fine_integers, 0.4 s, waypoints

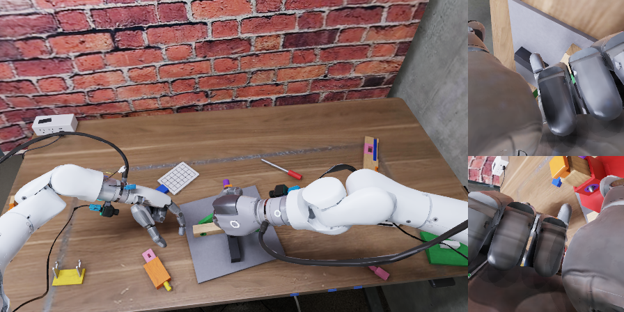R 460 8 194, 86 2 -52, 1 -100 -1, 39, tips -60 -141 232, -57 -188 232, -26 -147 133, -5 -150 127, 11 -158 120. L 437 171 109, -70 -14 -70, 63 -58 -51, 56, tips -80 135 218, -79 203 218, -34 149 119, -14 153 120, 4 157 115. Camera 41 66 873, 64 -10 -76, -15 -99 0
46039,825,19436,-27237,-145,-15391,3870,-6038,-14103,23151,-5676,-18828,23170,-2616,-14718,13250,-511,-14996,12700,1138,-15818,12043,43673,17142,10868,-23727,-12941,10782,5646,-7981,13543,21822,-7878,20273,21838,-3382,14929,11938,-1433,15310,11953,383,15708,11472

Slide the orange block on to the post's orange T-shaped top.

46040,822,19437,-27231,-125,-15391,4188,-6039,-14104,23151,-5644,-18746,23154,-2619,-14723,13244,-507,-14988,12710,1136,-15824,12038,42457,19328,8505,-27323,-11407,5628,5912,-7942,13631,21820,-7868,20251,21838,-3378,14919,11953,-1433,15310,11953,380,15719,11459
